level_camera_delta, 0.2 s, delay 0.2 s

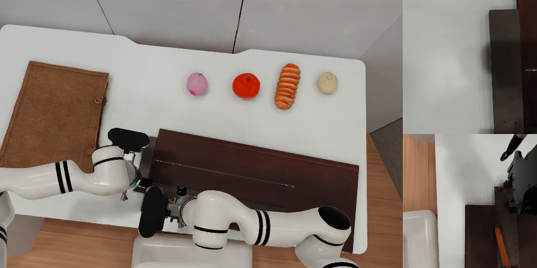R -70 879 38, -24 96 14, 19 -10 98, 7. L -177 949 92, -1 100 0, 98 1 -20, 32. Camera 971, 0 97 24, 100 0 0

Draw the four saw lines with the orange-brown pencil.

R498510500500500500493 L500500500500500500468
